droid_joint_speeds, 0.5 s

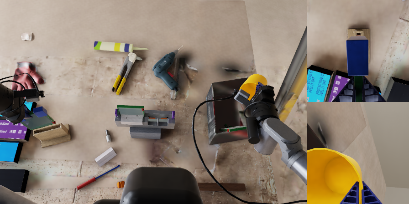R joints -39 -88 46 -109 -7 39 -75, 562 -424 250, 91 -8 -40, 36 -29 89, 6. L joints -102 90 -100 -58 -56 -86 -6, 401 474 272, 6 -20 -98, -96 -29 0, 10. Camera 55 -18 1173, 41 2 -91, 2 -100 -1

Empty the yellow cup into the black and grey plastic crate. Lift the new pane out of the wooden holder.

[-0.17, -0.29, 0.05, -0.43, -0.73, 0.09, 0.09, 1.00, 0.00, 0.00, 0.00, 0.00, 0.00, 0.00, 0.00, 1.00]
